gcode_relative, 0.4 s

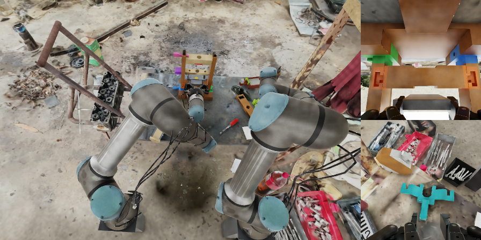R 478 -428 70, -37 -28 -89, -58 81 -1, 38. L 716 -21 114, 96 0 -28, 1 100 1, 67. Camera -135 47 1015, 54 1 -84, 6 -100 2

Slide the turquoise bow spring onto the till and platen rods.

T1 G91 G1 X0.0 Y0.0 Z0.0 A0.0 B0.0 C0.0 S37.0
T2 G91 G1 X-0.3 Y-0.2 Z5.4 A0.0 B0.0 C0.0 S27.1
